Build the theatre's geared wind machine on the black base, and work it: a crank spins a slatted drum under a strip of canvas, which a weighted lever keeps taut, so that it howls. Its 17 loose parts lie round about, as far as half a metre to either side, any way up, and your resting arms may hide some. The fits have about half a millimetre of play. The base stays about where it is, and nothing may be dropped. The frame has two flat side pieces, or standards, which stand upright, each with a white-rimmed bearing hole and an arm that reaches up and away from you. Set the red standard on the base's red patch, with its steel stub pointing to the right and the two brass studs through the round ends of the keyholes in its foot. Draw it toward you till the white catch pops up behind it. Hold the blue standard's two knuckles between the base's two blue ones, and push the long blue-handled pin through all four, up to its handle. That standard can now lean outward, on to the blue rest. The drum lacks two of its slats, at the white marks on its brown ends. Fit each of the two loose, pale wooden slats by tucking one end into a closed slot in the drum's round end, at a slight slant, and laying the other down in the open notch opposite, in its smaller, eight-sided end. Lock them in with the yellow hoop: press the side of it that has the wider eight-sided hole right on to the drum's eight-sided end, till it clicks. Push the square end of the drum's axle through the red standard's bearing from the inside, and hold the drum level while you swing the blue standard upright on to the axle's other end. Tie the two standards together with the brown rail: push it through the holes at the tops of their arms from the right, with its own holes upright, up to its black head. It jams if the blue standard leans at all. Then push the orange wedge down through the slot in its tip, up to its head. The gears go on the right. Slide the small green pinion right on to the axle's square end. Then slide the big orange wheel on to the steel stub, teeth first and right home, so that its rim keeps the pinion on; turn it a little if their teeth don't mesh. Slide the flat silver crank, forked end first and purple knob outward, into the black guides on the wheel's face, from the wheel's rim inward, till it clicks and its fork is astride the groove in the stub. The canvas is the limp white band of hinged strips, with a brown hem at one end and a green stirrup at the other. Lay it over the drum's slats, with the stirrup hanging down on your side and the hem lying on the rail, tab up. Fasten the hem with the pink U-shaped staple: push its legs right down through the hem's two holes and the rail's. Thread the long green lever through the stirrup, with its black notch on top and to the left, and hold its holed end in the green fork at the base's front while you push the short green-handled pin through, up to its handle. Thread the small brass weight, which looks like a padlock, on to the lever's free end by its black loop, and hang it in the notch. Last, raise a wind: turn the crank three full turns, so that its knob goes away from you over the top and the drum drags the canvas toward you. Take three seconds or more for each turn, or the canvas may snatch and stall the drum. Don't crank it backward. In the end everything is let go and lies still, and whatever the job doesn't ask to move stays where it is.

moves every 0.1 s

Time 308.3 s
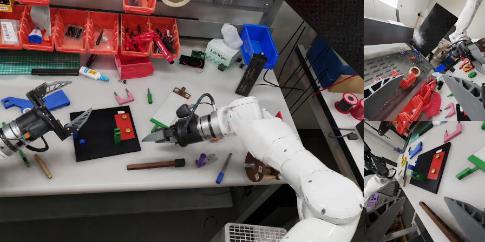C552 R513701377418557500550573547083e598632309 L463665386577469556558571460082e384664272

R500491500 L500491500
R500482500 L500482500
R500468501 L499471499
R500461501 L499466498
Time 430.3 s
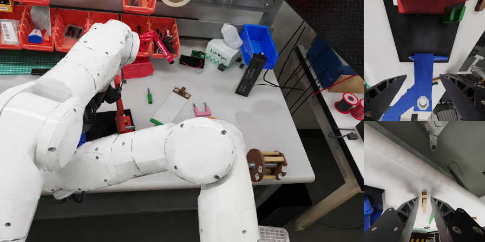C552 R441715354467587537425500433023e531606318 L457693384468594489531499405069e464604317

hold
hold
R500500500500500500477
R500500500500500500477
R500500500500500500490
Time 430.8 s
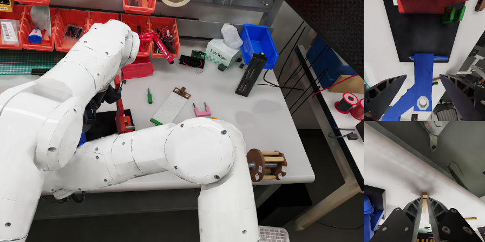C552 R441715355467587537425500433009e532606318 L457693384468594489531499405069e464604317

R500500500500500500492
R500500500500500500492
R500500500500500500492
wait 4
R500495500 L496492496501501499500
R500490500 L491484493503502498500
R502482500499499502492 L485474489505504497500
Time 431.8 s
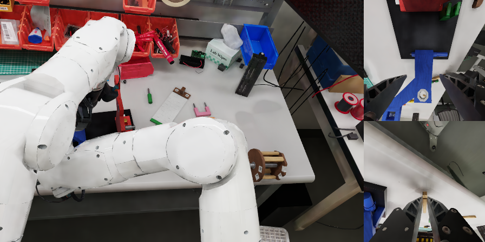C552 R441713354467587537426500433009e533605318 L454689382469595493529502404069e461597312

R504477498498498503492 L481471484506506496500
R507472498496496505492 L476466480508509494500
R509470497494494507492 L473464476510510493500
R512469498492493510492 L471465474511511492500
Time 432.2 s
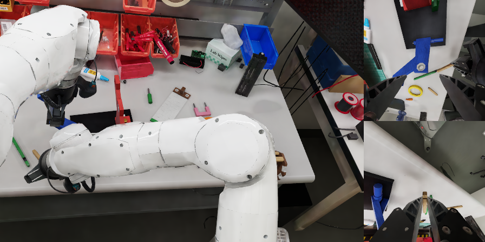C552 R444703352458586527432489428009e544601317 L444674376477597510516514402069e448579294

R513470498491492512492 L470469473511512492500
R514474499491492512492 L471476475511510493500
R513478499491493511492 L474482477510509493500
R510485499493495508492 L480488482507507495500
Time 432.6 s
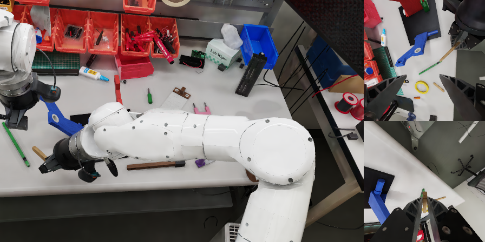C552 R448693351442581511444470423009e561602317 L432664367488596527503528404069e431571271

R511482499492494509492 L480490483507506495500
R512478496490491511492 L478491482508508495500
R514475500489491513492 L479494483507506495500
R513475499489491513492 L484497485505504496500
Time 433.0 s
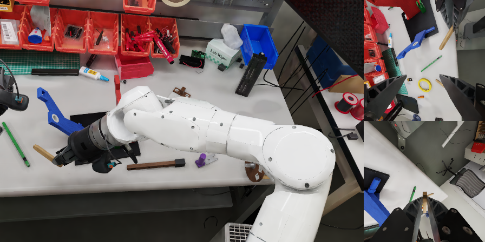C552 R453684348431571491461452421009e571608317 L424661361497593537496537407069e421573256

R513475499489491513492 L496498489503505496500
R513475498489491513492 L506497492502506495500
R514475499489492512492 L513497491501508493492
R514475498489491512492 L515496490501510492492
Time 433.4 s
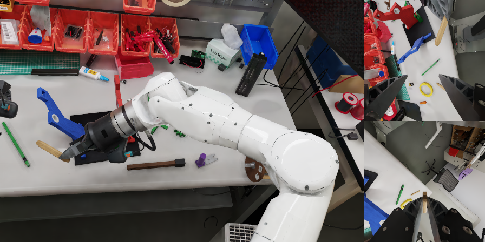C552 R458673346422555470483435426009e577614318 L426659357508592539489540409064e415576249

R512476498491492511492 L516495489502513491485
R511480499492493510492e496503503 L517494488503514490489
R509482498493495508492e494498502 L518494487503514489484
R509488499496496504492 L518494487502515489489
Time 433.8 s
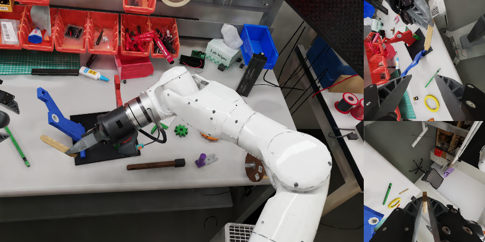C552 R463665345419540457498426433009e576617319 L434657352529588539476546414045e406582244

R504492499498497502492 L518494487502515489488
R500497500 L517492489503515488493
L518492489503515488494
L518493489502514489500
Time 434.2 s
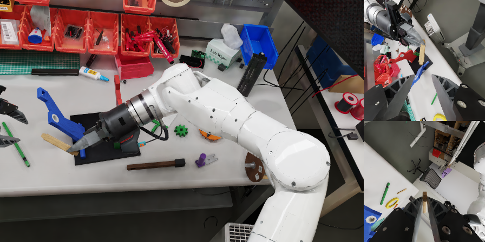C552 R464664345419539456500425434009e575616320 L441654347551580532465553423035e398590243

Re497493499 L519496490502512491500
Re496492499 L518499493502510492500
L513500495501507495500e489512504
L510502498500504497500
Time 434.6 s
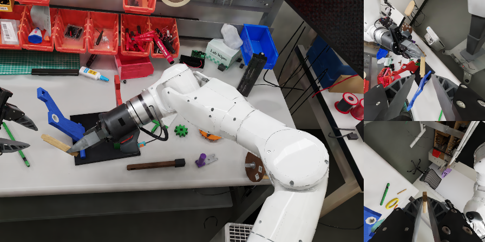C552 R463664345420539455500425434009e574615319 L447654344561575526461557428034e393595244

L511502499501503497500
L511503499501503497500
L509503498500503498500
L507504500
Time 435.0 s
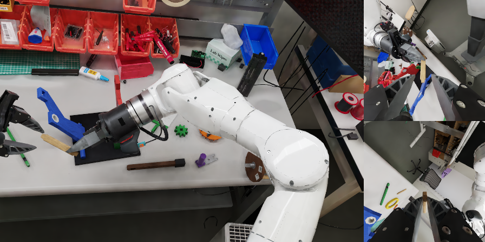C552 R463664345420539455500425434009e574615319 L450655344564573525460559430034e392597246

Re497493498 L507504501
Re497493498 L507504500
L506504500
L504502500
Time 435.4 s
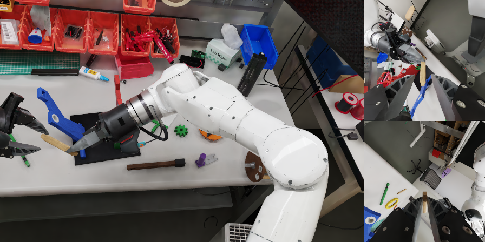C552 R463664344420539455500425434009e573613319 L452657344564573524460559430034e391597247

L503500500
L502500500
hold
hold
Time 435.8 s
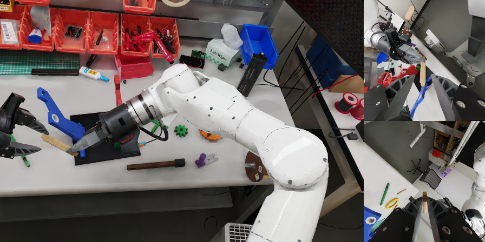C552 R463664345420539455500425434009e573613319 L452657344564573524460559430034e391597247

hold
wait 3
L504504502501500500500
L507507504502500500500
L510510503
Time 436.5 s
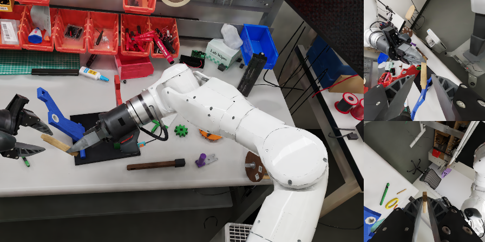C552 R463664344420539455500425434009e573613319 L454659345564572526460560431034e391597247

L510511503502500500500
L508509502
L507507501
L506506501
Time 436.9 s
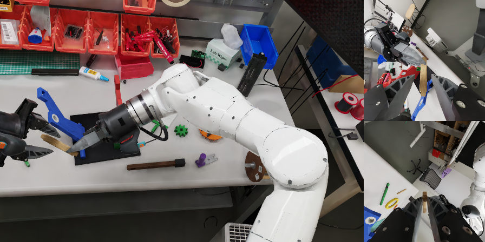C552 R463664344420539455500425434009e573613319 L457662346564572527460562432034e390598249

L506505501
L504504501
L504505501
L505505502
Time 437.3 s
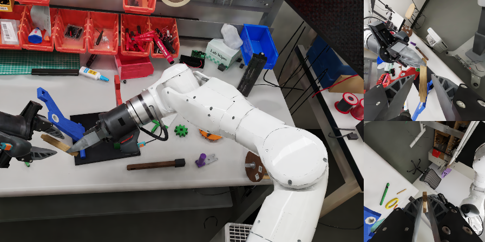C552 R463664344420539455500425434009e573613319 L459664347564572527460561432034e390598250

L504504501
L502502500
hold
hold
hold
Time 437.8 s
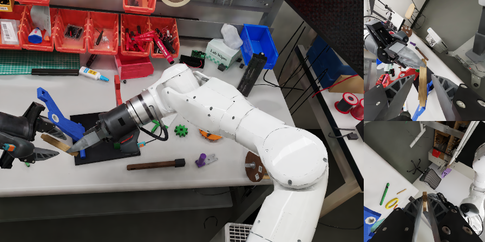C552 R463664344420539455500425434009e573613319 L460665347564572527460561432034e390598251

L500500500500500500466
L500500500500500500466
L500500500500500500481
L500500500500500500486
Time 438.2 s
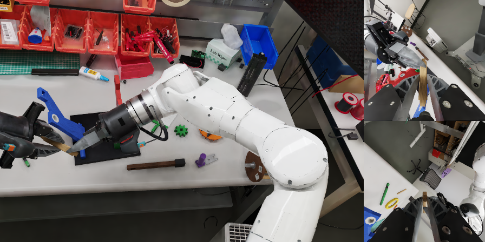C552 R463664344420539455500425434009e573613319 L460665347564572527460562432015e390598251

L500500500500500500487
L500500500500500500487
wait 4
R500500500500500500514
R500500500500500500514
R500500500500500500511
hold
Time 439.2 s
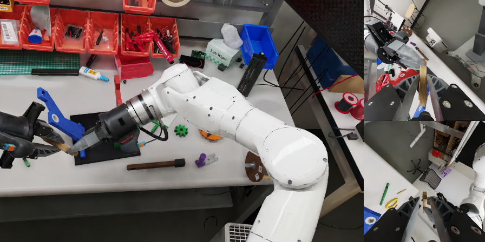C552 R463664344420539455500425434021e573613319 L460665347564572527460562432015e390598251

hold
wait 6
R504499502
R508497504
R513495509
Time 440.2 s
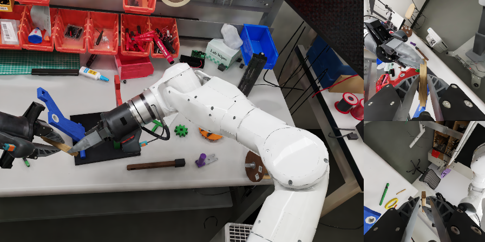C552 R465663345420539454501425434021e574613319 L460665347564572527460562432015e390598251

R515494511
R511496509
R509497507
R509497506
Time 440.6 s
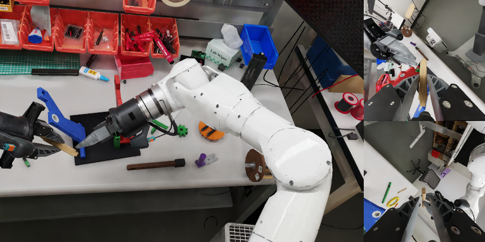C552 R469661347420539455501425434021e575613318 L460665347564572527460562432015e390598251

R509497507
R508497506
R506498505
R506499505
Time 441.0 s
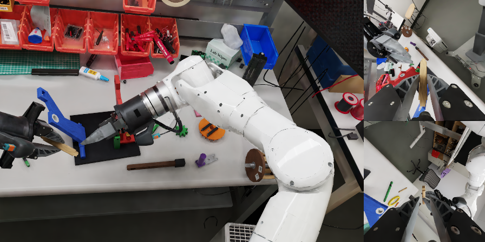C552 R471659349420539455501425434021e575612318 L460665347564572527460562432015e390598251

R506499505
R507498505
R505499504
R503500503
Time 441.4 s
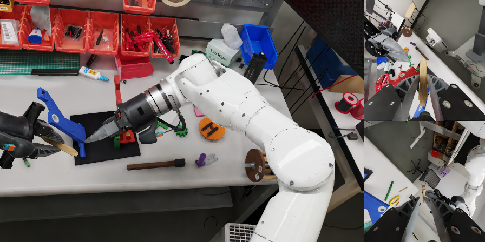C552 R473659350420539455501425434021e575612318 L460665347564572527460562432015e390598251

R502501502
R501501502
R501501502
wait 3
R504500501502500498500
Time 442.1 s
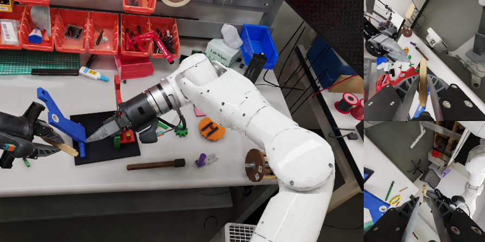C552 R474659350420540455500425434021e575612318 L460665347564572527460562432015e390598251

R508500502504499495500
R514504503506497492500
R518509504508496490500
R522517505509495488509
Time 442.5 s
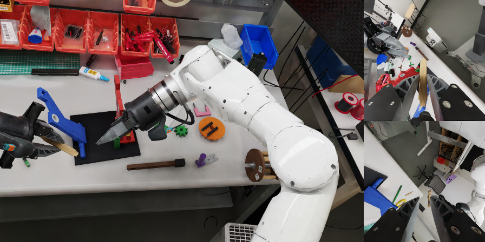C552 R481663352428553456494432427023e574608316 L460665347564572527460562432015e390598251

R525521505509495487509
R518516504507496491505
R518515504506496492507
R524519504506495490507
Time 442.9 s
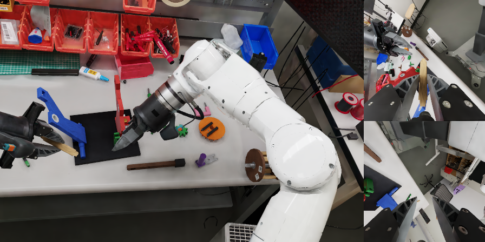C552 R490671353439567458489441420034e572605316 L460665347564572527460562432015e390598251

R524519504506495490500e491490498
R524518504506494491507e490490498
R528519505506494490506
R528518505506494490500
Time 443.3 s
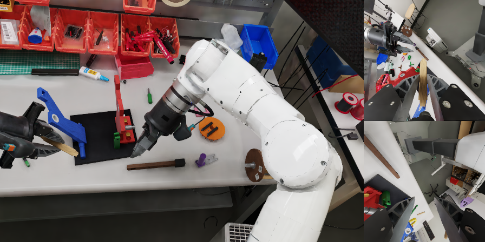C552 R501679355453578460488449415041e570603315 L460665347564572527460562432015e390598251

R529516505506494490507
R530515505505493490507
R531514505505493490500
R532514506505493490506
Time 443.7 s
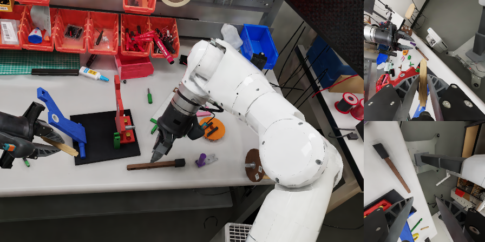C552 R514685358468587463490458410049e568601315 L460665347564572527460562432015e390598251

R533512505504493490506e488491498
R533512505504493490500e486491498
R520506504503496494500
R520505504502496494506
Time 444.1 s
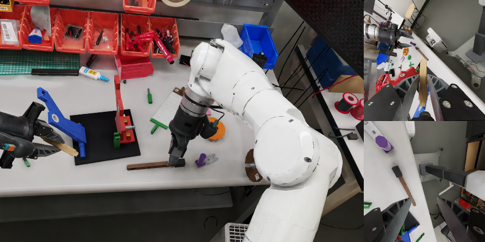C552 R526689360481592465493463407054e565599314 L460665347564572527460562432015e390598251

R528508505503493492506
R534509507504493490500
R521505504502496494500e488494499
R521504504501495494500e485494499
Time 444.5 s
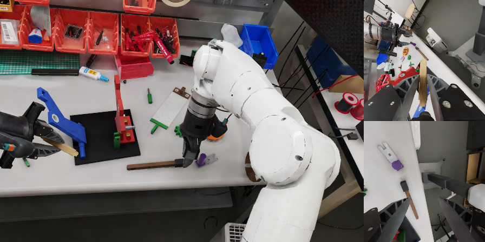C552 R537692361493594467497466406059e562598314 L460665347564572527460562432015e390598251

R531505507503493491500
R536505508503493489500
R521503504502495494500
R520502505501495494505
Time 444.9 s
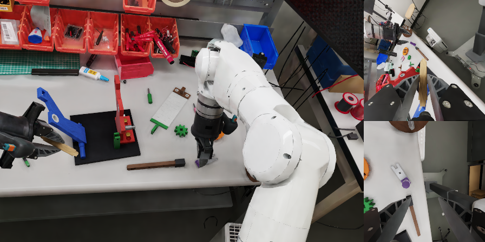C552 R548694364507595470501470405060e559597314 L460665347564572527460562432015e390598251

R530502506501493491505e485497500
R536502507501492490500e482497500
R522500505501495493500
R522499506502496493500
